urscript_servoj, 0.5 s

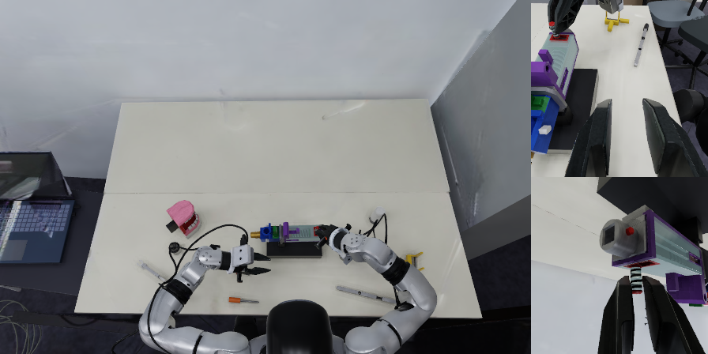R joints -57 -63 35 -17 -94 -62 9, 328 -90 139, 54 42 -73, -68 73 -8, 8. L joints -43 80 -48 -15 -61 2 -55, 228 62 149, -3 -92 -38, -100 2 3, 23. Camera -9 57 1138, 45 0 -89, -2 -100 -1
servoj([-1.0028, -1.1046, 0.6128, -0.2995, -1.6445, -1.0765, 0.1534]) # right
rq_move(229) # right
servoj([-0.7530, 1.3908, -0.8337, -0.2613, -1.0579, 0.0291, -0.9532]) # left
rq_move(183) # left

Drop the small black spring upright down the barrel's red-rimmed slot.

servoj([-0.9945, -1.1089, 0.6445, -0.3026, -1.6715, -1.0461, 0.1315]) # right
rq_move(255) # right
rq_move(184) # left
